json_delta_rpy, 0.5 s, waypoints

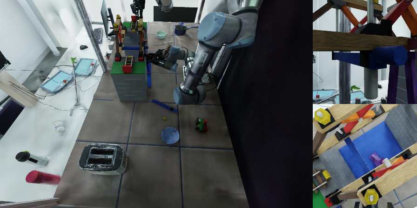R 548 77 591, 0 0 -100, -47 -88 0, 42. L 539 81 275, 90 -44 2, -44 -90 0, 31. Camera 384 1118 1019, 2 -57 -82, -100 -5 1

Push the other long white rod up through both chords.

{"right": {"position": {"x": 34.8, "y": -170.0, "z": -4.4}, "rotation": {"roll": 2.7, "pitch": -2.3, "yaw": 6.9}, "grip": 0.48}, "left": {"position": {"x": 0.0, "y": 0.2, "z": -2.3}, "rotation": {"roll": 0.2, "pitch": 0.0, "yaw": 0.0}}}
